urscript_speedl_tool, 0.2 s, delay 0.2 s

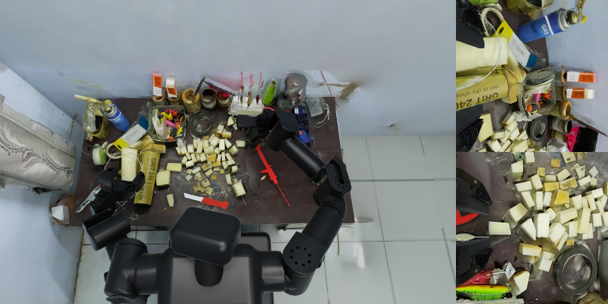R 88 1191 445, -38 93 -2, -4 1 100, 39. L -396 1110 291, 16 58 80, 98 2 -21, 82. Camera 1257, 0 95 31, 100 0 0

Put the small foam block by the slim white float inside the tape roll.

speedl(in_tool([-0.009, 0.003, 0.078, -0.03, 0.00, 0.09]), a=5) # right
rq_move(133) # right
speedl(in_tool([0.000, 0.000, 0.000, 0.00, 0.00, 0.00]), a=5) # left
rq_move(0) # left
